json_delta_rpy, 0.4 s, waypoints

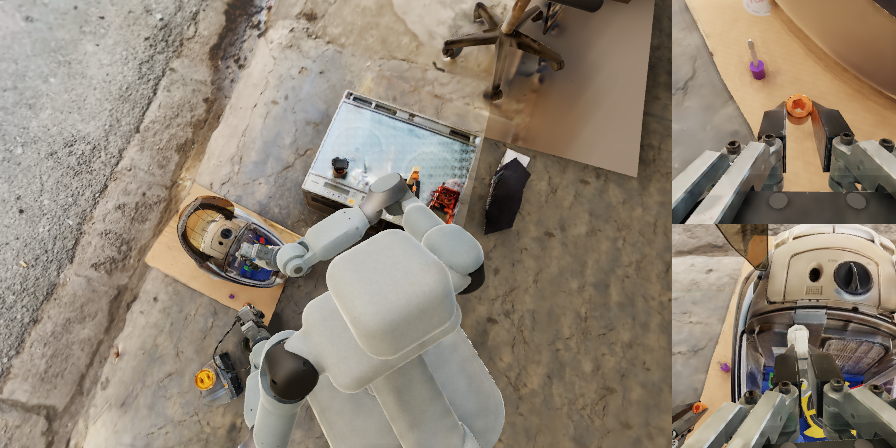R 391 263 265, 50 51 -70, 72 -69 0, 8. L 260 361 73, 71 8 -70, 12 -99 0, 17. Camera 23 89 1531, 23 -13 -96, -49 -87 0

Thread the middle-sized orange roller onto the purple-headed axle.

{"right": {"position": {"x": 0.3, "y": 0.1, "z": 0.2}, "rotation": {"roll": 0.4, "pitch": -0.6, "yaw": 0.0}, "grip": 0.00}, "left": {"position": {"x": 13.6, "y": 19.4, "z": 5.2}, "rotation": {"roll": 0.2, "pitch": -0.4, "yaw": 7.6}, "grip": 0.13}}
